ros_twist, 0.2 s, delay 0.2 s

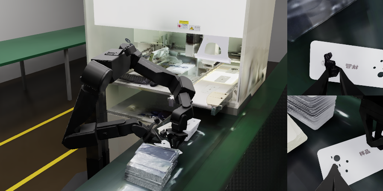R 384 -41 14, 71 36 -61, 45 -89 0, 0. L 476 -88 15, -9 -15 -98, -82 57 -1, 19. Base. Camera 801 -1574 852, -29 89 -34, 95 31 0

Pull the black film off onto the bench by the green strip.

right_twist: {linear: {x: 0.000, y: 0.000, z: 0.000}, angular: {x: 0.01, y: 0.00, z: 0.02}}
right_gripper: {position: 0.000}
left_twist: {linear: {x: 0.035, y: 0.003, z: 0.088}, angular: {x: -0.01, y: -0.01, z: 0.00}}
left_gripper: {position: 0.000}
cmd_vel: {linear: {x: 0.000, y: 0.000}, angular: {z: 0.00}}
